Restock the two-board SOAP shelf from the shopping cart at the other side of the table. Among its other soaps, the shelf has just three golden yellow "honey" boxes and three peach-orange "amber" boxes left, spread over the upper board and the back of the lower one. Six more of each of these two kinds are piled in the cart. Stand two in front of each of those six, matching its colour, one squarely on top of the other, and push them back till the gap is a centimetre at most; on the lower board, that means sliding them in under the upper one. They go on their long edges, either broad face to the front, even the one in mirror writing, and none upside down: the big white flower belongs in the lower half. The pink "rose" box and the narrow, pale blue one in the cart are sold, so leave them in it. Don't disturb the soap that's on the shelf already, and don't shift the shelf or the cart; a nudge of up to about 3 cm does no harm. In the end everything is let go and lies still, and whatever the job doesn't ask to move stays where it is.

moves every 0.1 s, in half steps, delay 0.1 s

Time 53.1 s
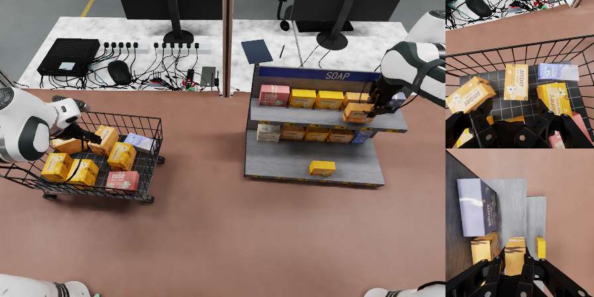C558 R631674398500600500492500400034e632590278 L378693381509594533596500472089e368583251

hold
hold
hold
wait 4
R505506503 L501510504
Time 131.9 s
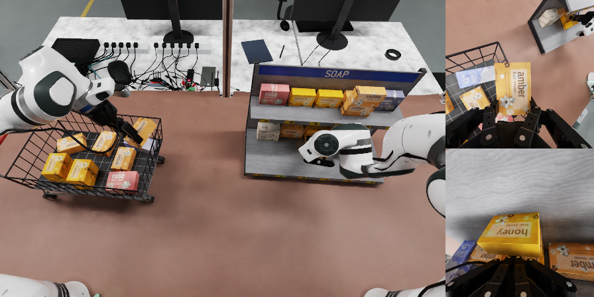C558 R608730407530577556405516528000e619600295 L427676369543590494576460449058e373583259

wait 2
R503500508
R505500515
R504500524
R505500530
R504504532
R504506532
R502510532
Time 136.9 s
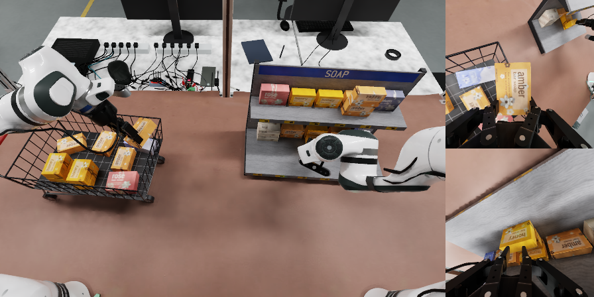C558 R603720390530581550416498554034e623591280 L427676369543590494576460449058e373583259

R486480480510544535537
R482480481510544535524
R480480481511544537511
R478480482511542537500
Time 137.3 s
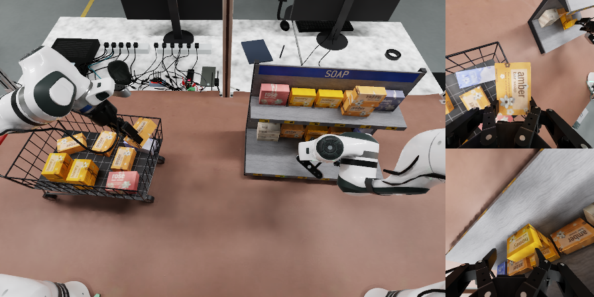C558 R603723386530584546432484572078e623591279 L427676369543590494576460449058e373583259

R478478482511542537500
R478478482511542537500
R481478483511544539500
R481478483513544538500
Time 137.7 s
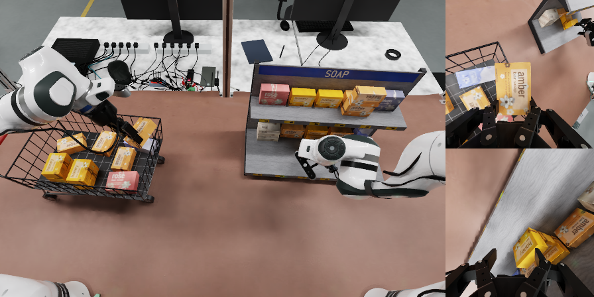C558 R601726382526586543453473584078e623591279 L427676369543590494576460449058e373583259

R483478485513544538500
R486478490510540535500
R489476496510536533500
R490474512509530529500
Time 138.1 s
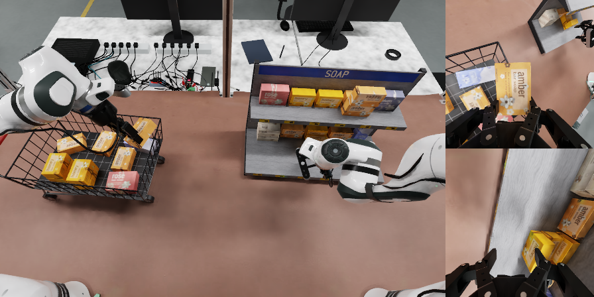C558 R600728378522589541478464591078e623590278 L427676369543590494576460449058e373583259

R492476526511524525500
R493476542508516519500
R494480554506510513500
R493484564506504509500
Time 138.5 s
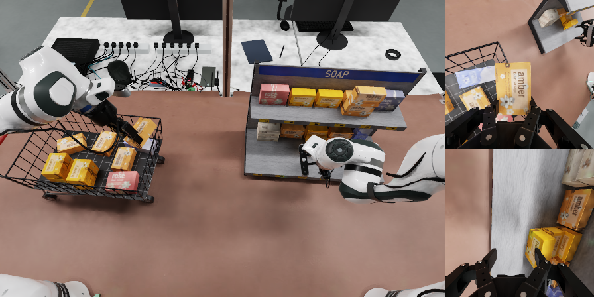C558 R600729378520589540492460591078e624591278 L427676369543590494576460449058e373583259

R489488573505502507500
R487492574503500508500
R487492572503498508500
R485490564503496508500
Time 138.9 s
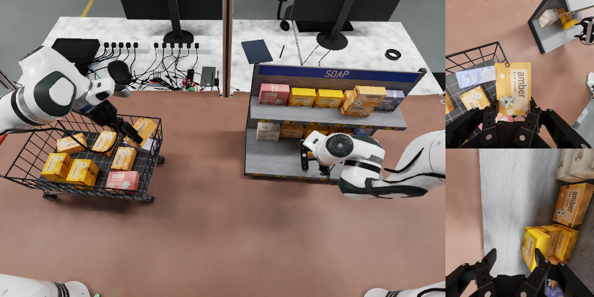C558 R601729382520589540495460591078e624592281 L427676369543590494576460449058e373583259

R486488559503496506500
R486486557505496505500
R486484557505496505500
R487486553503496506500
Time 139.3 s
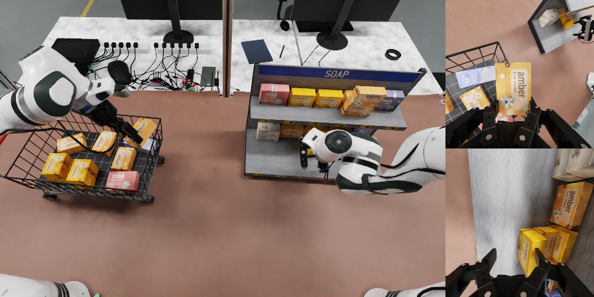C558 R601730386519589540495460591078e623593284 L427676369543590494576460449058e373583259

R489486553503496506500
R490488555503496506500
R489488551503496506500
R488488547503496506500
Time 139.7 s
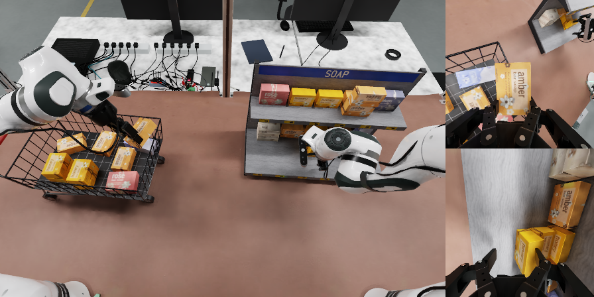C558 R601730388519589541496459591078e623594285 L427676369543590494576460449058e373583259

R487488543503496506500
R487486539503496506500
R486486537503496506500
R486486537503496506500
R486486537503496506500
R486486537503496506500
R486486537503496506500
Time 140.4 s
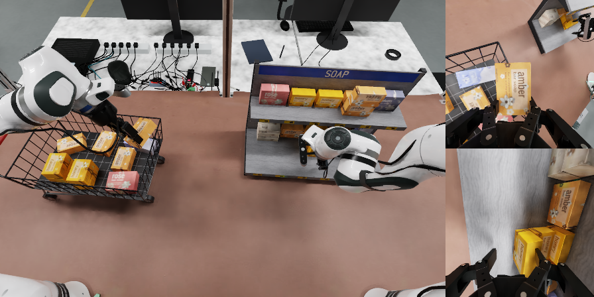C558 R601730389519589541496459591078e623594286 L427676369543590494576460449058e373583259

R490488532503496504500
R492492524
R496494513
R497494505
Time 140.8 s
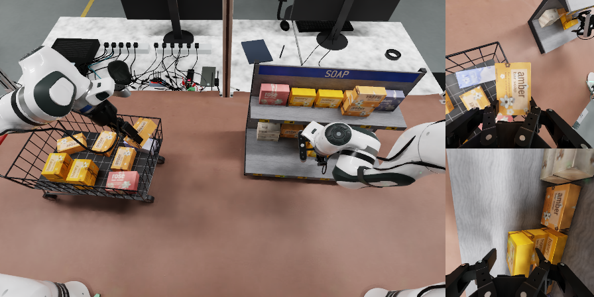C558 R600729393517589542495459591078e622595287 L427676369543590494576460449058e373583259

R496494501
R498492500
R498492500
R498492500
R498492500
R498492500
R498492500
R498494500
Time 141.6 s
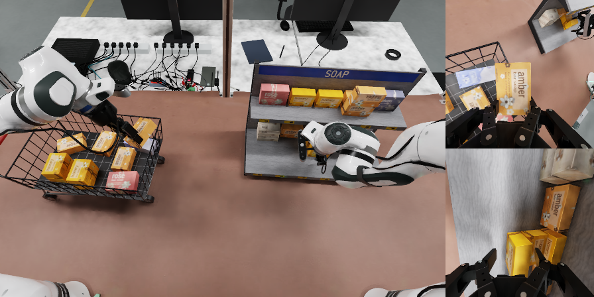C558 R600729394517589542495458591078e622595288 L427676369543590494576460449058e373583259

R500494498
R500494498
R499494496
R500502500
R500508502
R501514504
R501520508
R502522510
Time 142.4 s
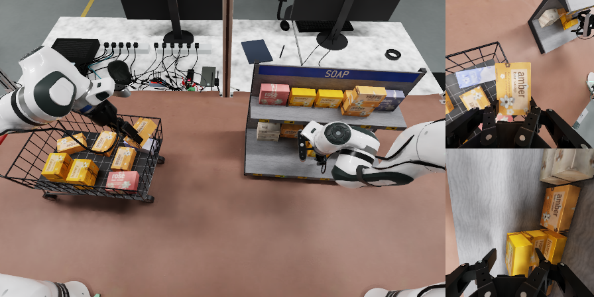C558 R600730394516589542495459591078e622596288 L427676369543590494576460449058e373583259

R502520512
R502514512
R504508509
R502500502504504499500
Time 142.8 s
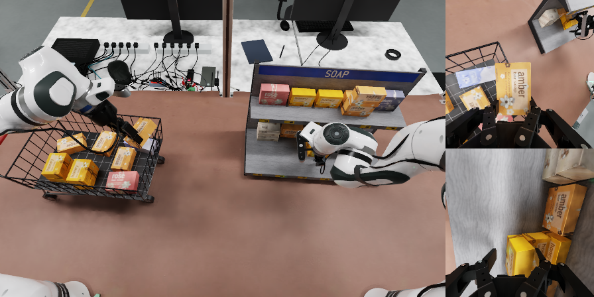C558 R599733395516590541495459591078e622597290 L427676369543590494576460449058e373583259

R503496495504506499500
R502494489504506501500
R501494486504508501500
R502492479504508501500
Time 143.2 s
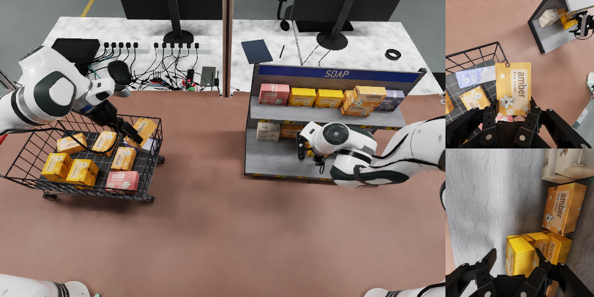C558 R599733395516590541497459591078e621597291 L427676369543590494576460449058e373583259

R501490473502508502500
R501490471502508502500
R502488467502508502500
R503486469502506500500
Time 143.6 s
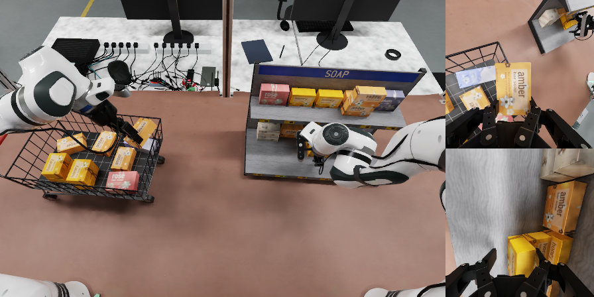C558 R599733394516590540500459591078e621597291 L427676369543590494576460449058e373583259

R501484473
R503480473504504499460
R503478471504504499460
R503478471504504499460
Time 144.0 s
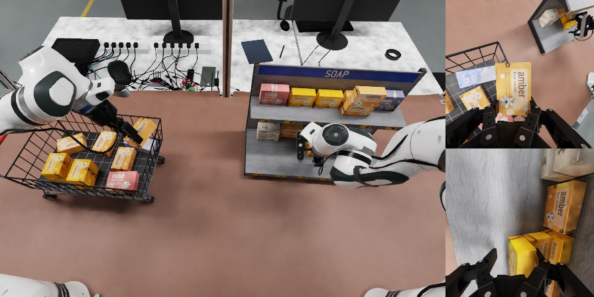C558 R599733394516590541501459591068e621597290 L427676369543590494576460449058e373583259

R506488466502504498460
R509500462499504496460
R510502464499502496460
R508498456499502496460
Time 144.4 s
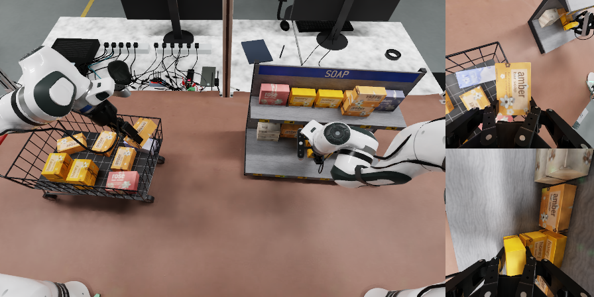C558 R598731395515589542502457590040e622596289 L427676369543590494576460449058e373583259

R507494448499502496460
R507490438
R505486428497504496490
R506480420493504497461
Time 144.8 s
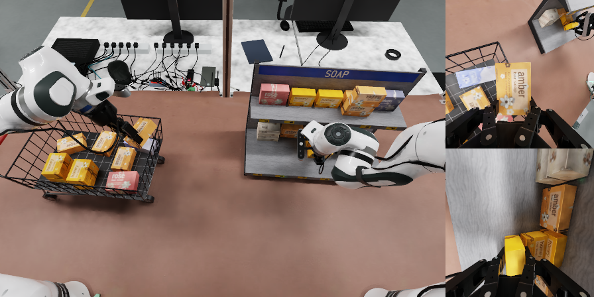C558 R598730393515590542501457590038e622595288 L427676369543590494576460449058e373583259

R505474416491506497463
R504462408481506497464
R501446406471506499464
R502432412469506499490
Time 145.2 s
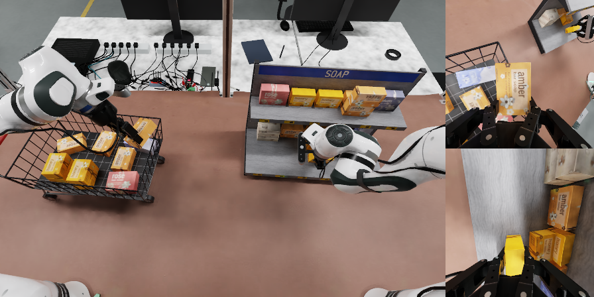C558 R597729385515592536504463593036e623593283 L427676369543590494576460449058e373583259

R504424422469506499490
R508432433476504500490
R510444445480504500490
R509460462487502498490
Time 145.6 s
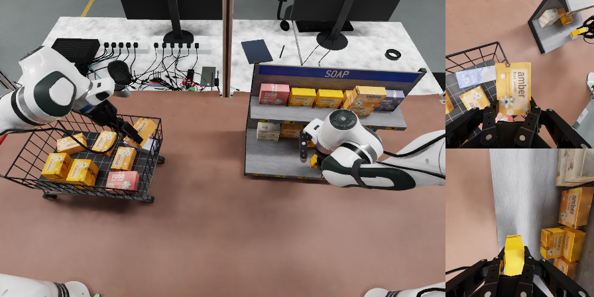C558 R596721376514597520507478597036e624589275 L427676369543590494576460449058e373583259

R509474474493502497490
R509480482
R509482484
R507482484
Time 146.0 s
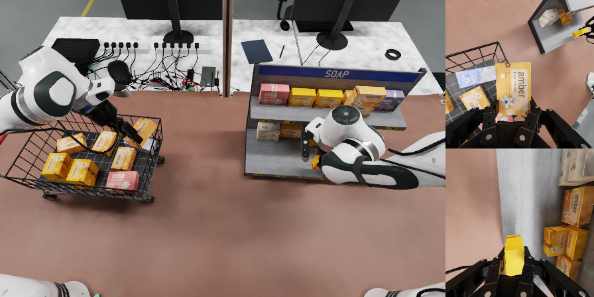C558 R596719374514598517507482598036e625588273 L427676369543590494576460449058e373583259

R507482484
R507482484
R507482484
R507482484
R506482487
R504484491
R505490493
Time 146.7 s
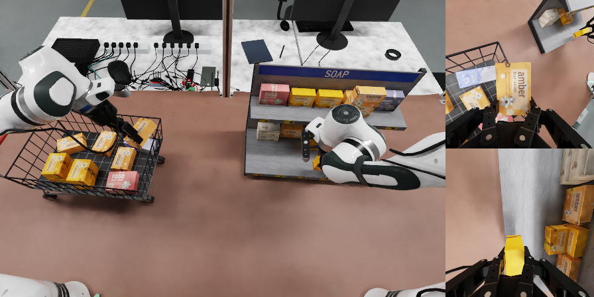C558 R597717373515598516507483598036e625588272 L427676369543590494576460449058e373583259

R503498495
R503504495
R503506495
R503506493
